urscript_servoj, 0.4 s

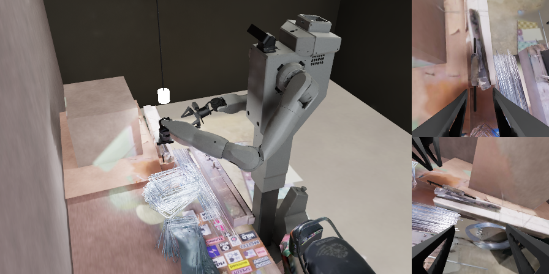R joints 30 -14 0 133 3 -35 0, 443 -249 140, 93 0 -37, 11 -96 27, 89. L joints 47 19 -51 -81 -12 34 79, 617 -81 144, -7 -53 -84, -99 14 -1, 43. Camera 976 1558 1318, -28 -78 -56, -94 34 0
servoj([0.5243, -0.2481, -0.0016, 2.3214, 0.0583, -0.6050, -0.0058]) # right
rq_move(3) # right
servoj([0.8208, 0.3331, -0.8884, -1.4069, -0.2144, 0.6011, 1.3782]) # left
rq_move(133) # left

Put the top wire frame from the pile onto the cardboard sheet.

servoj([0.7903, 0.4631, -0.8578, -1.5089, -0.1876, 0.5678, 1.4313]) # left
rq_move(130) # left
